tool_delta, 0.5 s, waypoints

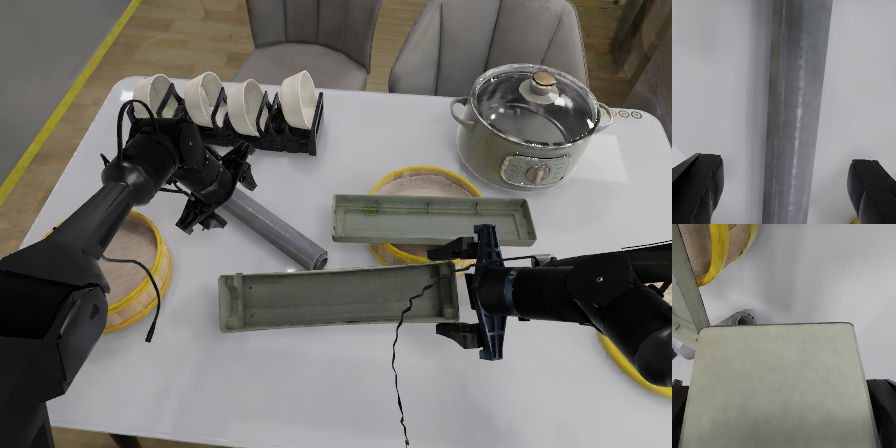R 142 575 307, -55 73 41, 3 51 -86, 80. L -168 618 493, 17 93 32, 58 -35 73, 60. Camera 734, 0 81 59, 100 0 0

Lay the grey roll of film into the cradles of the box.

R491496493501496504459 L500500500500500500499
